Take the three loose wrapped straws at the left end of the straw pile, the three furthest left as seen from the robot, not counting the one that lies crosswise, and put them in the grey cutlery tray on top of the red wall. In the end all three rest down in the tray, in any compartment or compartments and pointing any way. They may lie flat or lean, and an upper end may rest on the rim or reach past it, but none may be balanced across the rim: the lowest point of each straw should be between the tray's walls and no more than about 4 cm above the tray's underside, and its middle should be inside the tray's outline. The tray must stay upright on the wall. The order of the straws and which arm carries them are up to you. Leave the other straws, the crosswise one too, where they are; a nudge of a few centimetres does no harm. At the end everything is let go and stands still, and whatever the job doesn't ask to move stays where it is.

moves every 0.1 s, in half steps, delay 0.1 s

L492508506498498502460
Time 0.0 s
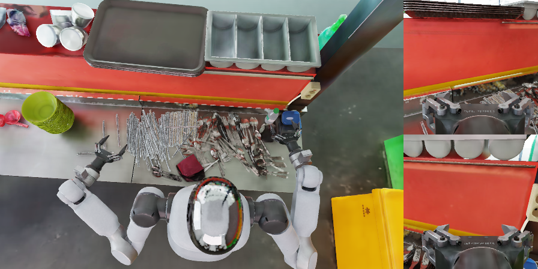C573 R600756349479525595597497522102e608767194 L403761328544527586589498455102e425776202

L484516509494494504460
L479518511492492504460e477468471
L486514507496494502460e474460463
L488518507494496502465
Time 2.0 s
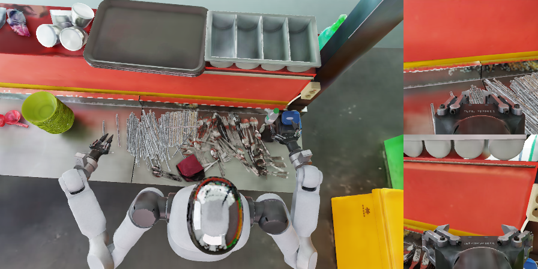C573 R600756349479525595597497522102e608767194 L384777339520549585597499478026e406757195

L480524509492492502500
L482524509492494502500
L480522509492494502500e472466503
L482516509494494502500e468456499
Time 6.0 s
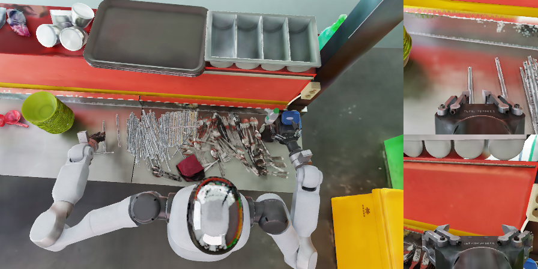C573 R600756349479525595597497522102e608767194 L359812352492578562599500513026e372713224

L492510502
L492508504498496500500
L494508502
L496504500
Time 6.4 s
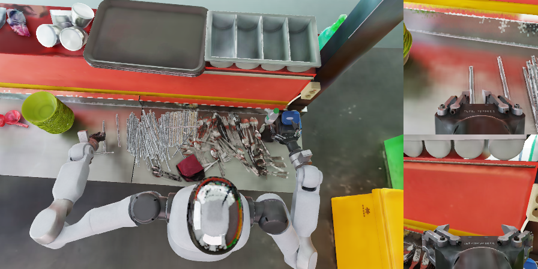C573 R600756349479525595597497522102e608767194 L358813353492579561599499514026e371713225

L496502498
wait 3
L496502502
L496504506
L498506510
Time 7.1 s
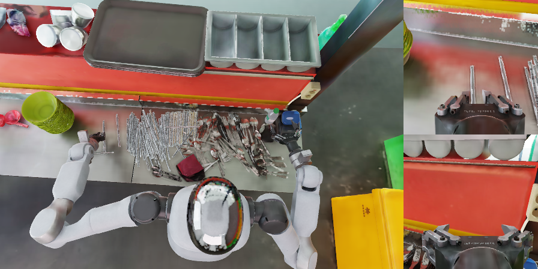C573 R600756349479525595597497522102e608767194 L357814353491579561599500515026e371713226

L498504510
L496504508
L498504508
L500506508
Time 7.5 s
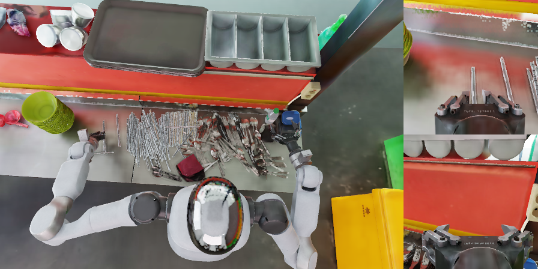C573 R600756349479525595597497522102e608767194 L356815354491579561599500515026e371713228

L498506510
L496506510
L498502506
L500504504500498500500
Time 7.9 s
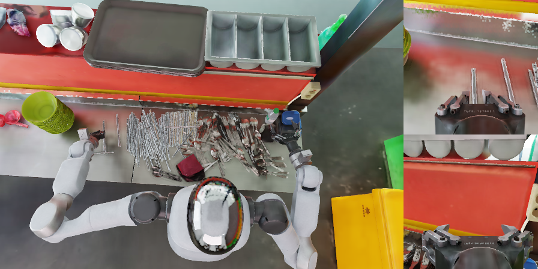C573 R600756349479525595597497522102e608767194 L356816356491579561599500515026e370712231

L500504508
L500504510
L496504510
L496506508
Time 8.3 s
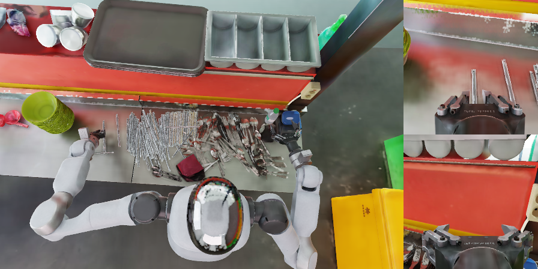C573 R600756349479525595597497522102e608767194 L355817357491579561599500516026e370712232

L498506508
L498506508
L498504508
L498504508
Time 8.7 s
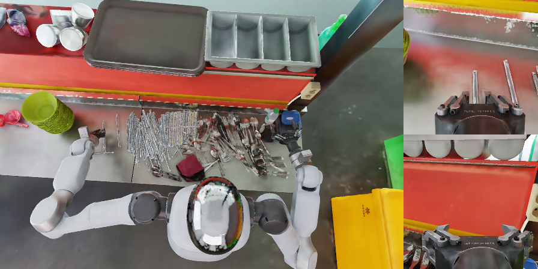C573 R600756349479525595597497522102e608767194 L355818359490579561599500516026e369712234

L500504506
L500506504
L500508504
L502508504
